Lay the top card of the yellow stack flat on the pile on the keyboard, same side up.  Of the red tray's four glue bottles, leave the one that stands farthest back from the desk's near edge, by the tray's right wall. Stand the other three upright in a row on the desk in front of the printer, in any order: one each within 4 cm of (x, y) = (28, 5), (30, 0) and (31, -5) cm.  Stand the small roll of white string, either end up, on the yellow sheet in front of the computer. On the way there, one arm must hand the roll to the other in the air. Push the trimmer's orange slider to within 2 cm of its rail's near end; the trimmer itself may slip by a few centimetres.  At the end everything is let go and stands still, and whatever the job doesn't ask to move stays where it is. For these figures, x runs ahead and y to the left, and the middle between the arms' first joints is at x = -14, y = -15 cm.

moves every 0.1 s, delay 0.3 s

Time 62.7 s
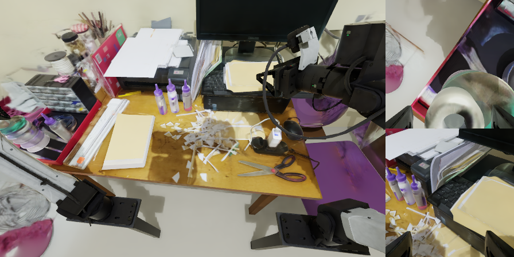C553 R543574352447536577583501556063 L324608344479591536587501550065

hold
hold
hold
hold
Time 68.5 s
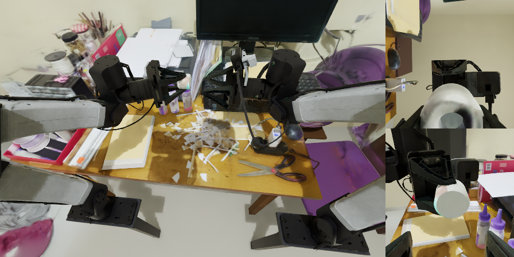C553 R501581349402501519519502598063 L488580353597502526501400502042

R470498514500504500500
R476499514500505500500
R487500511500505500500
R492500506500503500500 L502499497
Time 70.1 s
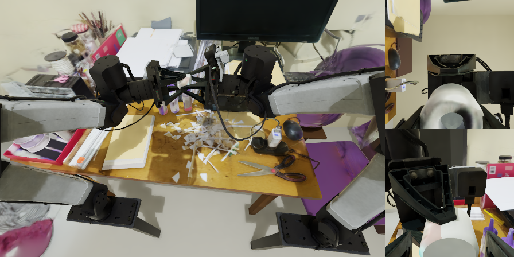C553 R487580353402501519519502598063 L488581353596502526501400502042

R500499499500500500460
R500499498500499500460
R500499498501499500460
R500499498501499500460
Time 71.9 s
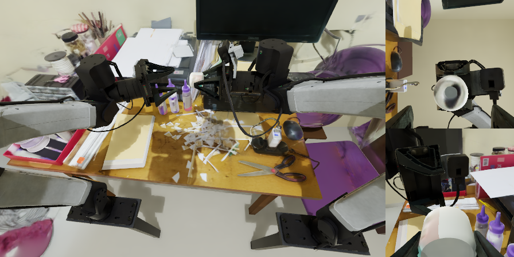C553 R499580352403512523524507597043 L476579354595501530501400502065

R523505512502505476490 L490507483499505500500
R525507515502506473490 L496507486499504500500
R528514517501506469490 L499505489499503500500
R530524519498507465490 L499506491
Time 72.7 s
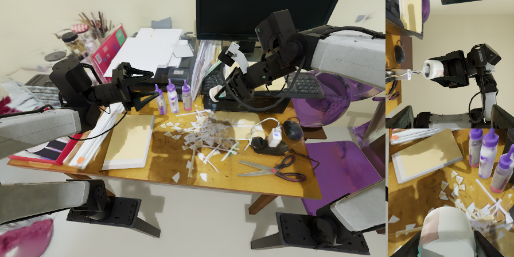C553 R513590349427566517535515592042 L467579349597501526500400501065

R535540511489507460490 L499502499
R538542509489507460490 L500500499
R536553505490507465490
R533561502491507470490
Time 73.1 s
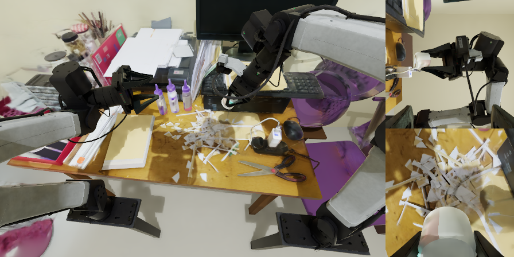C553 R524601350466594507547511587042 L467580347597501525500400502065

R526567498493506479490
R520574493494505485490
R513569494496504490490
R510562493496503493490
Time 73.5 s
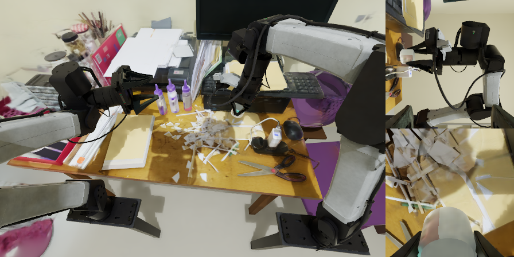C553 R532616352494600500553503585042 L467580347597501525500400502065

R507548494496502495490
R506538493496502496490
R506528494497502496490
R506524494497502497490
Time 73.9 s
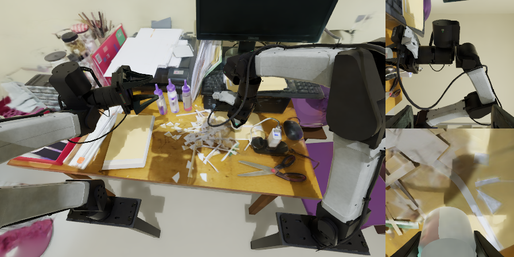C553 R533631353497600501554500584042 L467580347597501525500400502065

R506521492496502496490
R507520491495502496490
R507519491495502496490
R507518491495502496490
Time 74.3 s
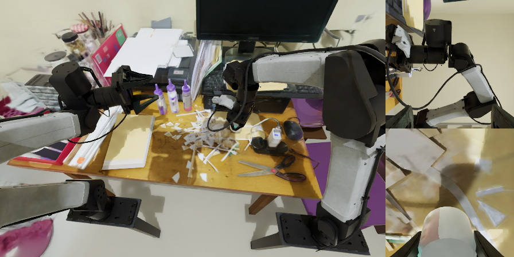C553 R533635354497600503554499584042 L467580347597501525500400502065

R507518491495502496490
R507518491495502496490
R506515492496502497490
R503508496498501498490
R502505497
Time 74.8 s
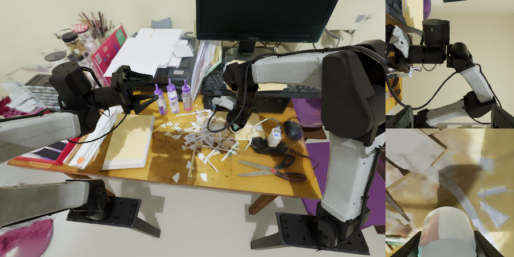C553 R534638352499600500555500584042 L467580347597501525500400502065

R502505497
R502505497
R502505497
R502505497
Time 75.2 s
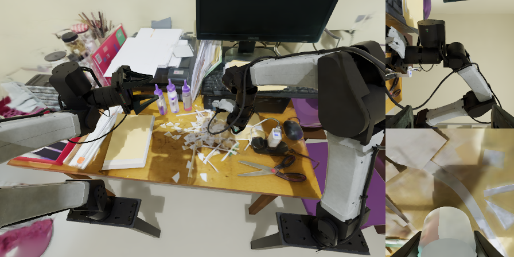C553 R534639352500600500555501583042 L467580347597501525500400502065

R502505498
R502505498
R502505497
R502505497
R502505497
R502505497499500499530
R502505497499500499530
R502504498499500499525
R499496503
R497493505
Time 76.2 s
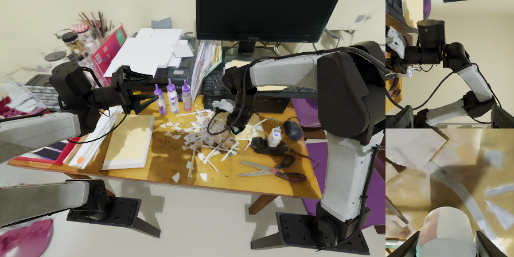C553 R534640351501600499555501583058 L467580347597501525500400502065

R498494504
R496481508503500502500
R494468511504500503500
R493447515506500504500
R493432517507500504500
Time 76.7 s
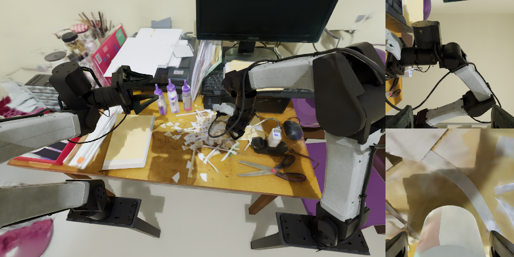C553 R535642350502600497555501583071 L467580347597501525500400502065

R495423515507500504500
R496419514508500505500
R498437507506500504500
R500456502504500503500
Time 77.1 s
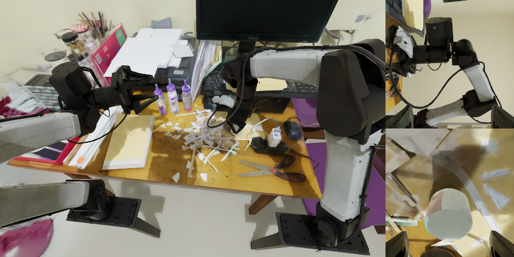C553 R534627352503600495555502583071 L467580347597501525500400502065

R501474500503500502500
R500482502503500502500
R499484503504500502500
R499485503504500502500
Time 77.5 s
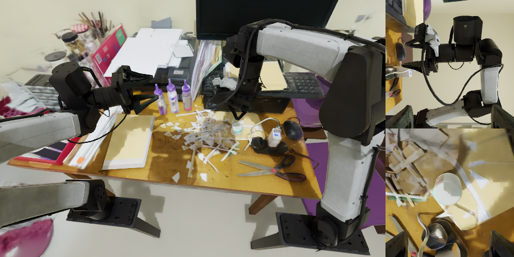C553 R534615352503600496555502583071 L467580347597501525500400502065

R500486503503500502500
R500486503503500503500
R499488503503500502500
R500491502502500502500
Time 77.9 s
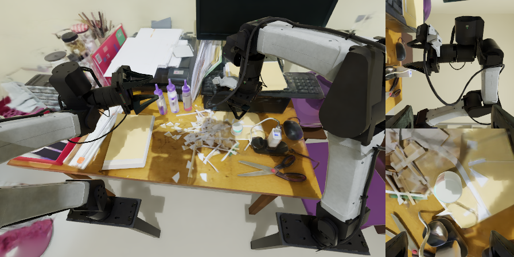C553 R534613352503600496555502583071 L467580347597501525500400502065

R501492501
R501495500
R501498500
hold
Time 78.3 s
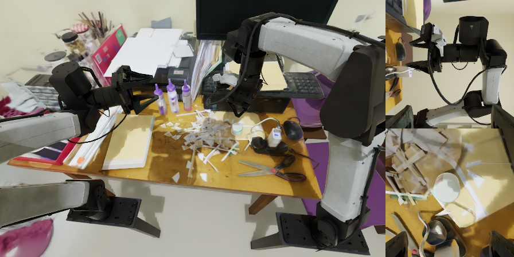C553 R534611353501600499555500583071 L467580347597501525500400502065

hold
hold
hold
hold
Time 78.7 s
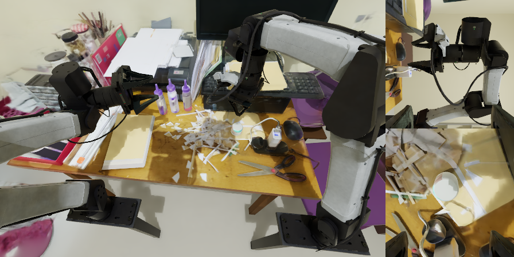C553 R534610353501600499556500583071 L467580347597501525500400502065

hold
hold
hold
hold
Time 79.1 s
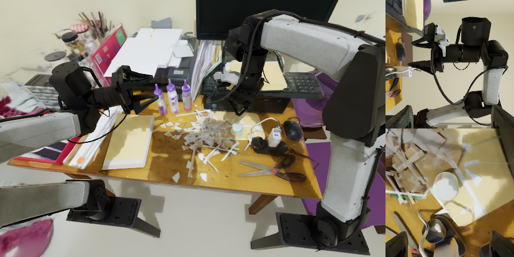C553 R534610353501600499556500583071 L467580347597501525500400502065

hold
hold
hold
hold
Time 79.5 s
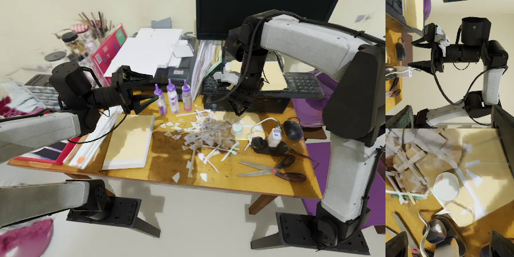C553 R534610353501600499556501583071 L467580347597501525500400502065

hold
hold
hold
hold
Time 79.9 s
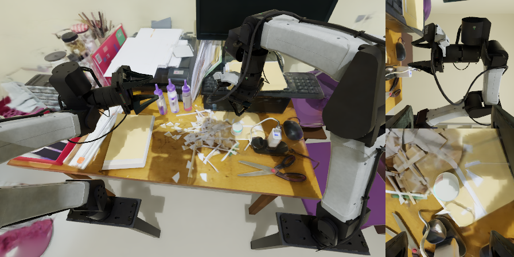C553 R534610353501600499556501583071 L467580347597501525500400502065

done
